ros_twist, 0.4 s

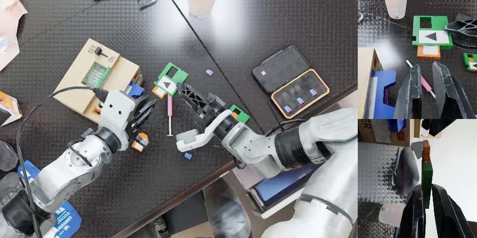R 316 -110 129, 90 42 -11, 6 12 99, 8. L 313 -41 126, 47 -79 -41, -83 -55 10, 11. Camera 142 -47 720, 19 -6 -98, -35 -94 -1

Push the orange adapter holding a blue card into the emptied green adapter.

right_twist: {linear: {x: 0.000, y: 0.000, z: 0.000}, angular: {x: 0.00, y: 0.00, z: 0.00}}
right_gripper: {position: 0.000}
left_twist: {linear: {x: 0.000, y: 0.000, z: -0.001}, angular: {x: 0.00, y: 0.01, z: 0.00}}
left_gripper: {position: 0.010}
